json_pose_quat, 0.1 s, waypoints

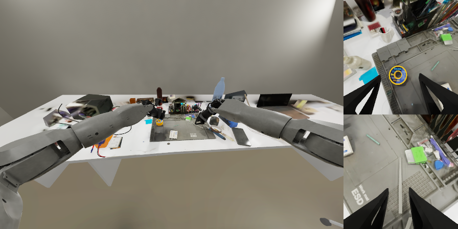R 771 -139 46, 24 45 -86, 86 -51 -3, 41. L 786 155 95, 62 -25 -74, -38 -93 -1, 80. Base. Camera 152 61 557, 81 0 -58, 0 -100 1
{"right": {"position": [0.771, -0.139, 0.046], "rotation": [0.143, -0.840, -0.473, -0.224], "gripper": 0.041}, "left": {"position": [0.786, 0.155, 0.095], "rotation": [0.065, 0.916, -0.180, 0.354], "gripper": 0.080}, "base": [0.000, 0.000, 0.000]}

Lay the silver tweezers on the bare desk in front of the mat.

{"right": {"position": [0.770, -0.139, 0.044], "rotation": [0.138, -0.839, -0.475, -0.228], "gripper": 0.040}, "left": {"rotation": [0.064, 0.917, -0.179, 0.352]}}
